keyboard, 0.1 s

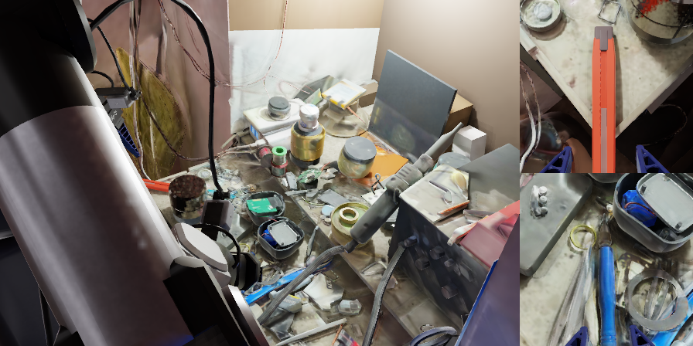R -35 716 560, 22 70 68, 97 -14 -18, 26. L -257 703 825, 61 79 -11, -18 0 -98, 39. Camera 779, 0 67 74, 100 0 0

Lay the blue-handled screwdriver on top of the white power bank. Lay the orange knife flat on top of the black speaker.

R> d3 f9 w9 x1 L> d7 f9 s1 x1
